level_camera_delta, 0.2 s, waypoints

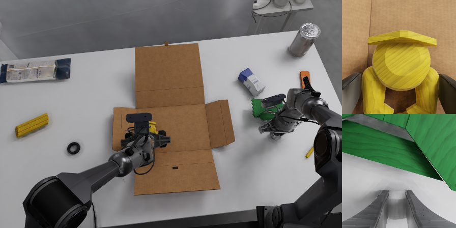R 348 862 331, 2 100 -8, 97 0 25, 17. L -106 840 315, -3 85 52, 100 0 6, 79. Camera 875, -3 90 43, 100 3 0

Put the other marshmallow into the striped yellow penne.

R500500500500500500499 L502499501501501499459
